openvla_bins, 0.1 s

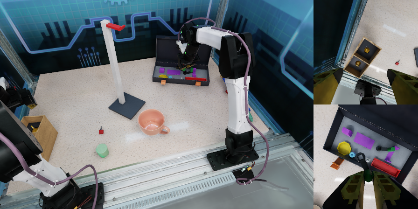R 148 -203 956, -11 39 92, 93 -27 23, 16. L -477 28 596, -16 49 86, 80 -45 40, 93. Camera 694, 0 -66 -75

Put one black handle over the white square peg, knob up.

131 133 121 128 119 118 0 128 128 128 128 128 128 255
